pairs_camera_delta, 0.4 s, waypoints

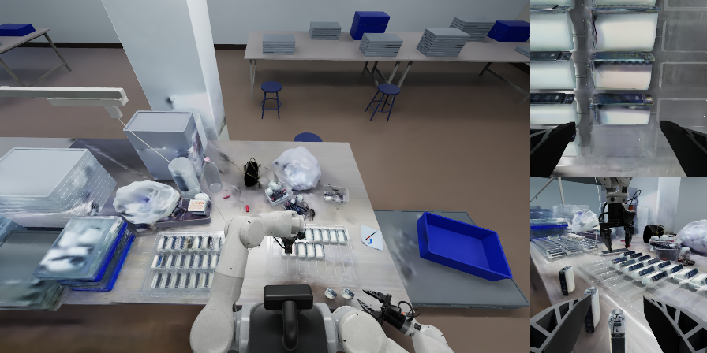R 446 550 947, -78 -36 51, 62 -58 53, 50. L 117 372 1148, 0 64 76, -4 76 -64, 79. Camera 1202, 0 -64 -76

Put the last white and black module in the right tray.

R: position x=+0 y=+0 z=+0 rotation rx=+0.1 ry=+0.0 rz=-0.1 grip=+1 | L: position x=-120 y=-52 z=-16 rotation rx=+1.9 ry=-5.4 rz=+2.1 grip=+1
